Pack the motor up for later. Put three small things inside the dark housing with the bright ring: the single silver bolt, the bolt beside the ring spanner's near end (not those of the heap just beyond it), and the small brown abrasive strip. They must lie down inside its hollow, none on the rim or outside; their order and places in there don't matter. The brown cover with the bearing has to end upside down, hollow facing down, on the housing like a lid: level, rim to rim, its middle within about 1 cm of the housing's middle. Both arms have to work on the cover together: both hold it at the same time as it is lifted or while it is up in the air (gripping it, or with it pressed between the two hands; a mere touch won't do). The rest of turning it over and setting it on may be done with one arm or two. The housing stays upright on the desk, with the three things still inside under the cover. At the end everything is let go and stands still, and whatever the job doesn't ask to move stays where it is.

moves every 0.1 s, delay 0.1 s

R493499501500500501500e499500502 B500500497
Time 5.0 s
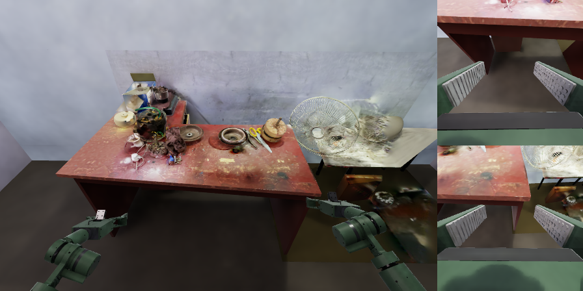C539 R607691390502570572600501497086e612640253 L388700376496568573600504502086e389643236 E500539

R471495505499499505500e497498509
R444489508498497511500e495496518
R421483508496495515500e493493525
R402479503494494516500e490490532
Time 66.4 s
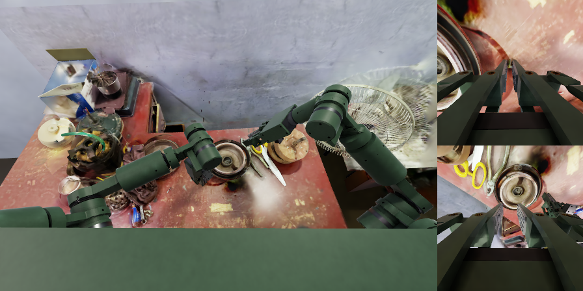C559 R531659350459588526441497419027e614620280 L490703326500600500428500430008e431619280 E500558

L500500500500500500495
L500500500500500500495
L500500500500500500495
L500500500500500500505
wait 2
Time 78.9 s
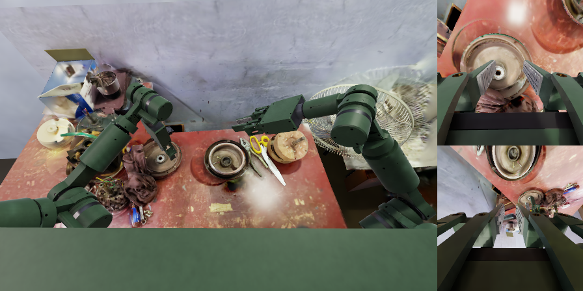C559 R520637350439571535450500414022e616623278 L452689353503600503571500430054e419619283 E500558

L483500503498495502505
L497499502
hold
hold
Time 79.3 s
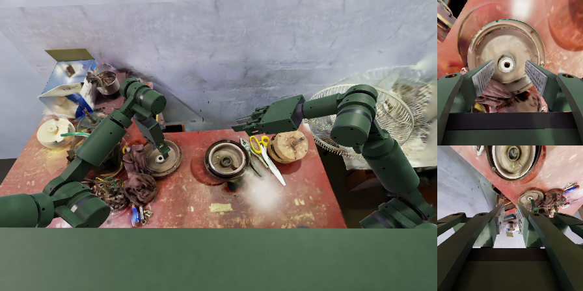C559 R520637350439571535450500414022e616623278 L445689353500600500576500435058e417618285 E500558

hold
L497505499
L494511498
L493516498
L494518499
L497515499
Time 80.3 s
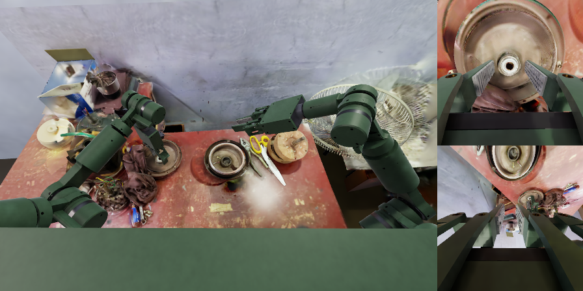C559 R520637350439571535450500414022e616623278 L443700353500600500576500435058e415621283 E500558

L500501500500500500460
L500500500500500500460
L500500500500500500460
L500500500500500500460
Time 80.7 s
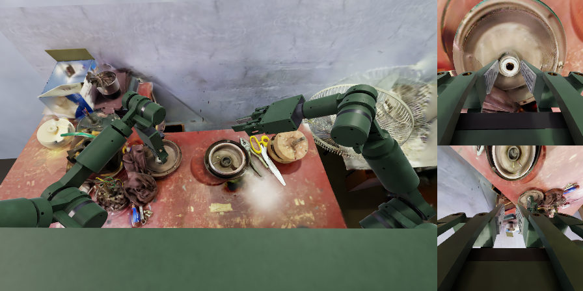C559 R520637350439571535450500414022e616623278 L443700353500600500576500435042e415621283 E500558

L500500500500500500460
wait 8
L501499500
L502498500
L508496502
L514495504
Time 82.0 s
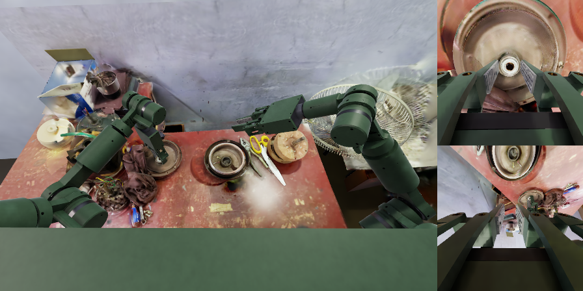C559 R520637350439571535450500413022e616623278 L443700353500600500576500435042e416620283 E500558

L521494505
L527494506
L524485506
L519475505
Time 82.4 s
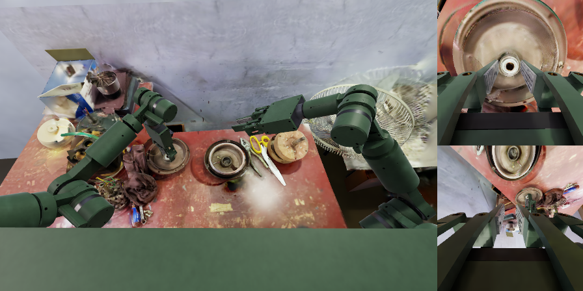C559 R520637350439571535450500414022e616623278 L453697355500600500576500435042e421616286 E500558

L518473505501499499490
L519472505502499498490
L519477505510496494490
L521482505518493489490
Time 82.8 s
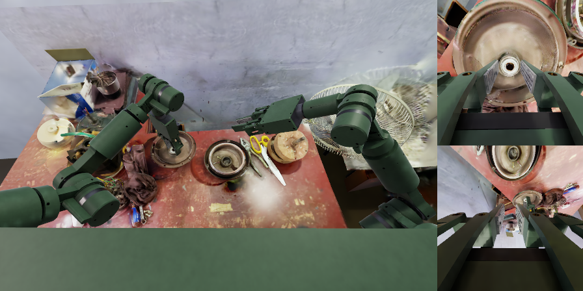C559 R520637350439571535450500414022e616623278 L461686357503600504577500436042e425614286 E500558

L521489500518493487490
L522489501517493487490
L522490501517493487490
L521490501517493487490e488526455
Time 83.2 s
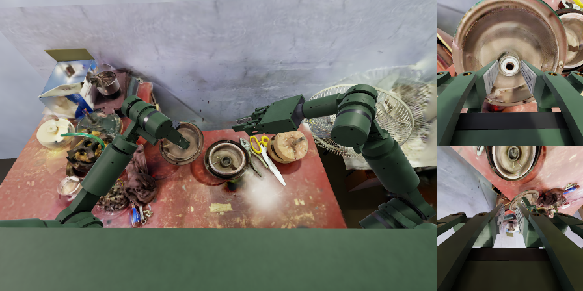C559 R520637350439571535450500414022e616623278 L470679359520592533584502446042e423629269 E500558

L521490500515494486490e488521456
L521488500516495485490
L521488500516494485490
L521491499515494485490
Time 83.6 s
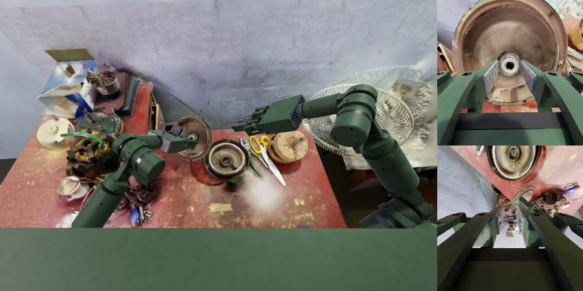C559 R520637350439571535450500413022e616623278 L480673361534574558588495453042e419638248 E500558

L521490500515496484490
L520490500515496484490
L520490500514496484490
L522490499514497483490
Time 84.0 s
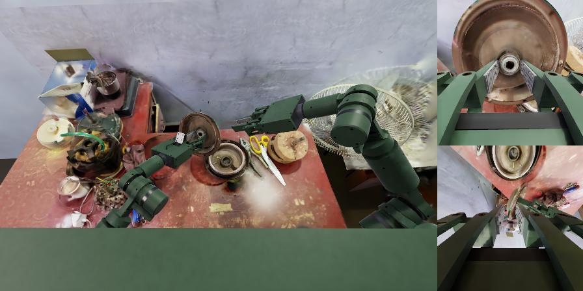C559 R520637350439571535450500413022e616623278 L489667362545546576589484457042e419640228 E500558

L521489501515497483490
L521490501515498483490
L518490501513499485490
L516491501511499487490
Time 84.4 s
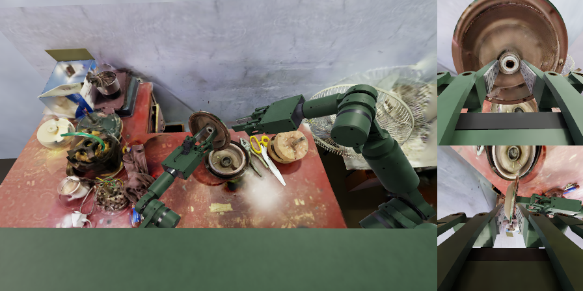C559 R520637350439571535450500414022e616623278 L499661363551515585584472455042e429636218 E500558

L511493502507499490490
L506496502504500494490
L503497501502500498490
L501498501
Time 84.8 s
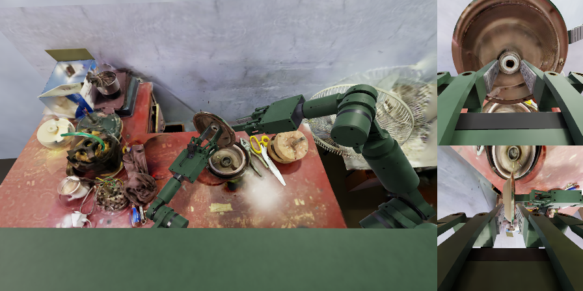C559 R520637350439571535450500414022e616623278 L503659363551501586581466452042e434635220 E500558

hold
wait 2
R493504501
R486508503
R487511504
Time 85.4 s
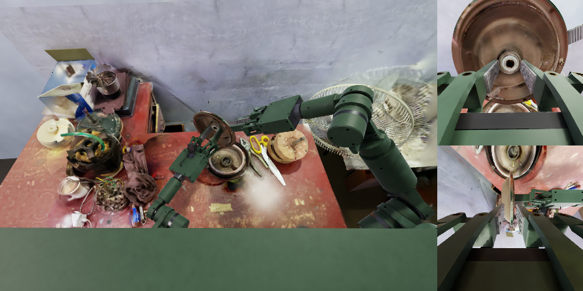C559 R518638351439571535450500413022e615623278 L503659363551500586581466452042e435634220 E500558

R489512505
R493508503
R496504502
R498502501500500500477
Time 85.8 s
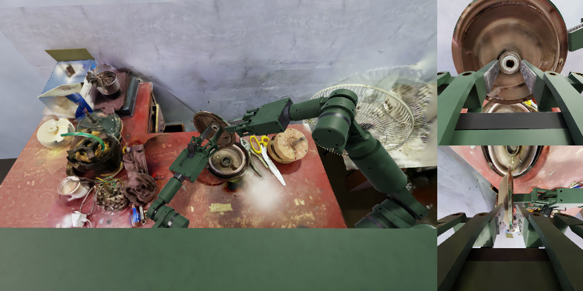C559 R514642352439571535450500414022e612623277 L503659363551500586581466452042e435634220 E500558

R500501500501500500477
R500500500501500500488
R500500500500500500494
R500500500499500500494
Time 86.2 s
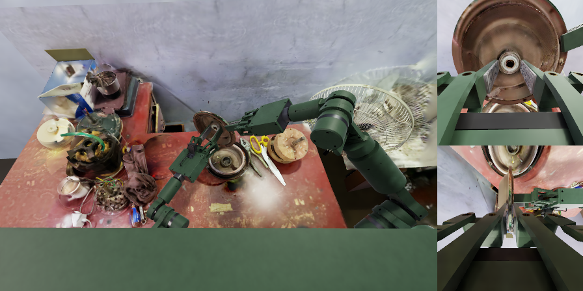C559 R513643352439571536450500413007e612623277 L503659363551500586581466452042e435634220 E500558

R500500500500500500494
hold
hold
hold
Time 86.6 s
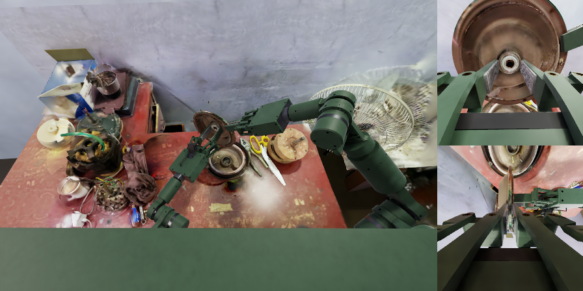C559 R513643352439571536450500414007e612623277 L503659363551500586581466452042e435634220 E500558

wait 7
L500500500500500500519
L500500500500500500519
L500500500500500500518
L500501500500500500509
hold
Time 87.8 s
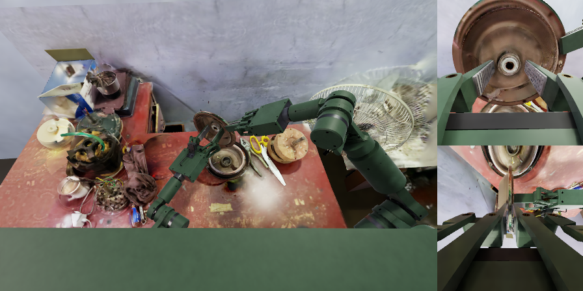C559 R513643352439571536450500413007e612623277 L503658363551500586581466452058e434634219 E500558

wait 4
L494500489
L488500479
R501502499502498499494 L475501470
R502503499504496499494 L464500465
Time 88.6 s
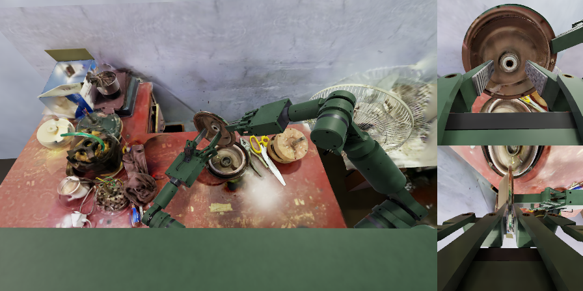C559 R514643352439571536450501413007e613623277 L499658357551500586581466452059e430634213 E500558

R505506497509491498494 L458500464
R508509495513487497494 L456499466
R510512494517485497494 L456498468
R511514493519483496494 L456498469
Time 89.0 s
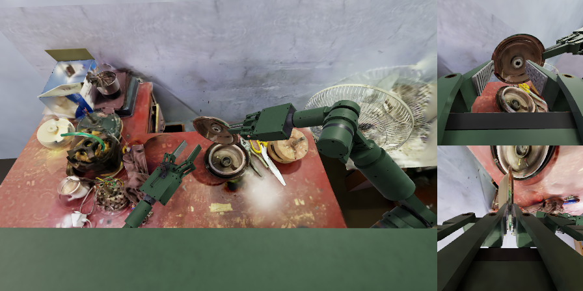C559 R516645351435566537465518408007e620625273 L480656343551499586581466452059e415634198 E500558

R511516492519483495494 L466499475
R512514493520484496494 L475500481
R511515492521485496494 L488501491
R510516493522485495494 L497501497
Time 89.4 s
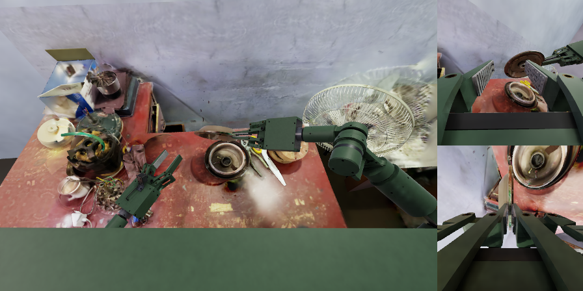C559 R520651348429558540491548413007e632626263 L467656333551500586581466452059e403630189 E500558

R509519491520489496494
R511521491520492498494
R510526487520495499494
R510529488520498500494e510507456
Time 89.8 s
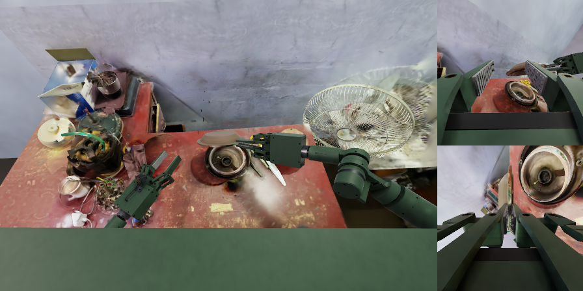C559 R523658344424547546506575434007e642627251 L466656333551500586581466452059e403630189 E500558

R507529486520498500494
R507528487521499500493
R507530486520500498493
R506529486520500498493
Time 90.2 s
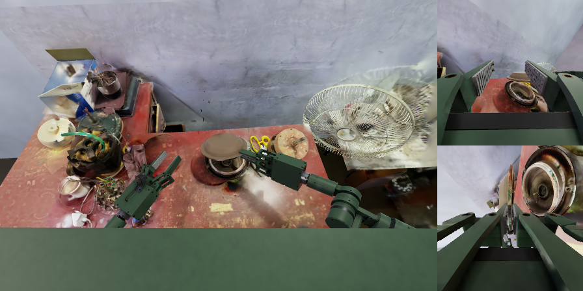C559 R527669340423529557507593463007e644629236 L466656333551500586581466452059e403630189 E500558

R504525488518500499493
R505523490516501498493
R503515493510501498493
R501510495506501499493
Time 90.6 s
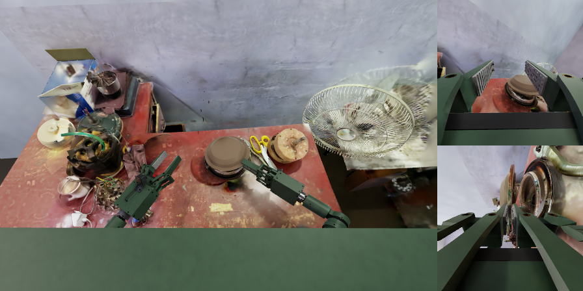C559 R529679336424515564509599489007e640631229 L467656333551500586581466452059e403630189 E500558

R500504498503501500493
R500502499
hold
hold
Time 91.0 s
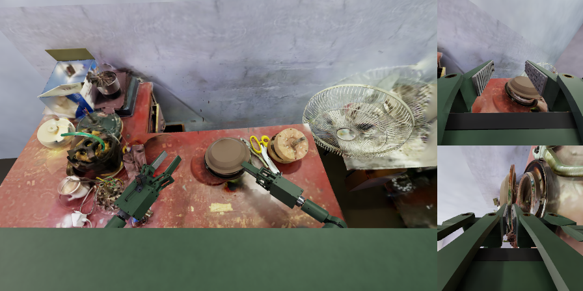C559 R529680335425512565510599492007e638632228 L466656333551500586581466452059e403630189 E500558

hold
R500505501
R500510502
R500513501
R500514500
R500514500
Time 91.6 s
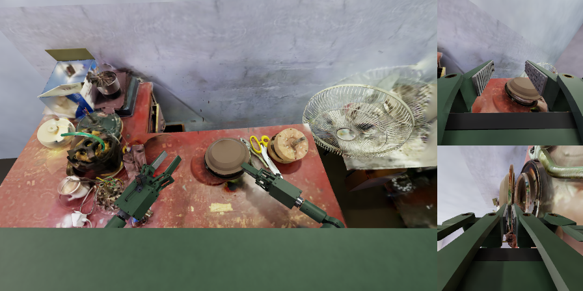C559 R529684335425512565510599493007e637633230 L466656333551500586581466452059e403630189 E500558

R499513500
R500512500
R500512500
R500509500
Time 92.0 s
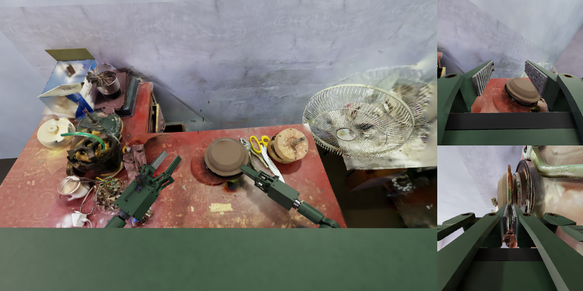C559 R529689335425511565509599493007e634634232 L466656333551500586581466452059e403630189 E500558

R500507499
R500505499
R500503500
hold
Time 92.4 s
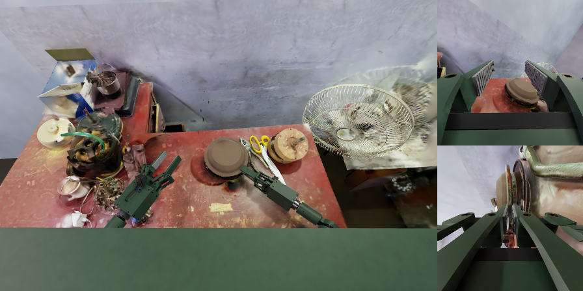C559 R529691335425512565509599493008e633634233 L466656333551500586581466452059e403630189 E500558

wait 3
R501500500500500500514
R501498500500500500509
R500499500500500500507
hold
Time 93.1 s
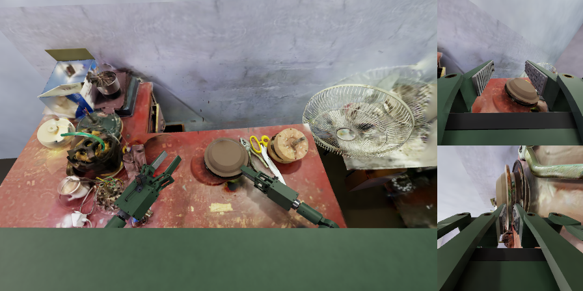C559 R529691335425512565509599493015e634634232 L466656333551500586581466452059e403630189 E500558

R505499496
R510498492
R519493483
R527489477
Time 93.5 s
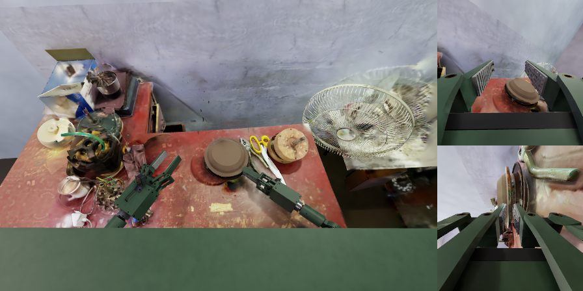C559 R532690333425512565509599493015e637633230 L466656333551500586581466452059e403630189 E500558

R526488478
R523486481
R512491490
R503498498
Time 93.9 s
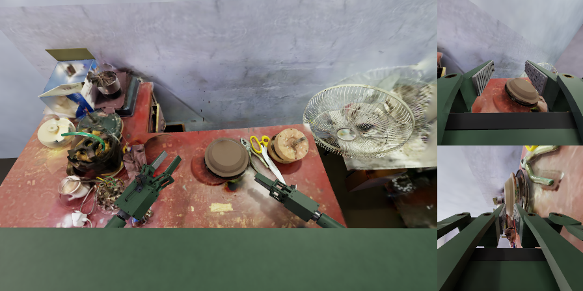C559 R542685324425512565509599493015e646628222 L467656333551500586581466452059e403630189 E500558

hold
hold
hold
hold
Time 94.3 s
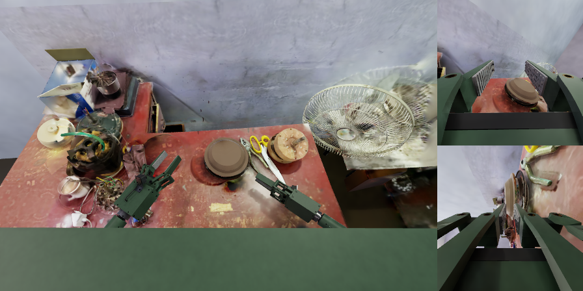C559 R542685324425512565509599492015e647627222 L466656333551500586581466452059e403630189 E500558

hold
hold
hold
hold
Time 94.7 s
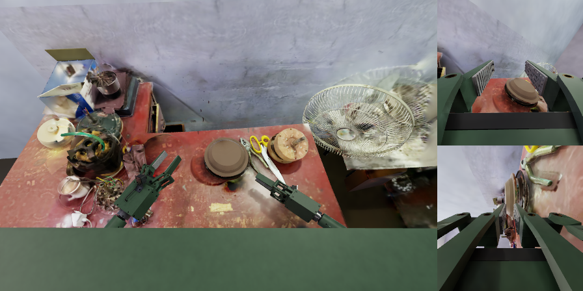C559 R542685324425512565509599493015e647627222 L466656333551500586581466452059e403630189 E500558

hold
hold
hold
hold
